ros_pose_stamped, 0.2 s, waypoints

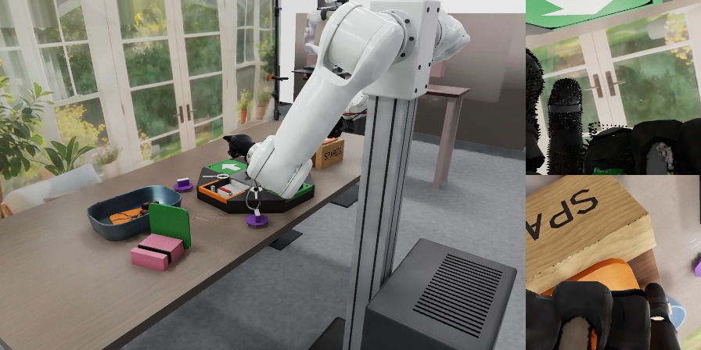R 364 -297 108, 30 71 -63, -64 64 42, 65, tips -33 -114 199, -15 -188 201, 0 -131 118, 8 -123 102, 20 -127 101. L 501 -31 100, 46 -53 -71, 86 7 50, 17, tips -24 148 187, -10 160 180, -19 132 96, -3 134 89, 8 132 78. Camera -325 938 550, 56 -73 -38, -79 -61 0
right_pose: {position: {x: 0.3640, y: -0.2974, z: 0.1082}, orientation: {x: -0.265, y: 0.864, z: 0.328, w: 0.276}}
right_gripper: {position: 0.0647}
right_thumb: {thumb_x: -0.0329, thumb_y: -0.1140, thumb_z: 0.1988}
right_index: {index_x: -0.0150, index_y: -0.1881, index_z: 0.2007}
right_middle: {middle_x: 0.0003, middle_y: -0.1313, middle_z: 0.1184}
right_ring: {ring_x: 0.0083, ring_y: -0.1231, ring_z: 0.1023}
right_little: {little_x: 0.0201, little_y: -0.1269, little_z: 0.1008}
left_pose: {position: {x: 0.5008, y: -0.0309, z: 0.1003}, orientation: {x: 0.682, y: 0.626, z: -0.013, w: 0.379}}
left_gripper: {position: 0.0170}
left_thumb: {thumb_x: -0.0238, thumb_y: 0.1478, thumb_z: 0.1874}
left_index: {index_x: -0.0101, index_y: 0.1601, index_z: 0.1798}
left_middle: {middle_x: -0.0185, middle_y: 0.1323, middle_z: 0.0962}
left_ring: {ring_x: -0.0034, ring_y: 0.1338, ring_z: 0.0888}
left_little: {little_x: 0.0085, little_y: 0.1320, little_z: 0.0776}

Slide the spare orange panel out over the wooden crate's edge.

right_pose: {position: {x: 0.3598, y: -0.3154, z: 0.1052}, orientation: {x: -0.261, y: 0.867, z: 0.325, w: 0.272}}
right_gripper: {position: 0.0670}
right_ring: {ring_x: 0.0084, ring_y: -0.1231, ring_z: 0.1024}
right_little: {little_x: 0.0202, little_y: -0.1269, little_z: 0.1009}
left_pose: {position: {x: 0.4924, y: -0.0310, z: 0.1221}, orientation: {x: 0.683, y: 0.623, z: -0.013, w: 0.381}}
left_gripper: {position: 0.0195}
left_thumb: {thumb_x: -0.0230, thumb_y: 0.1483, thumb_z: 0.1871}
left_middle: {middle_x: -0.0186, middle_y: 0.1323, middle_z: 0.0961}
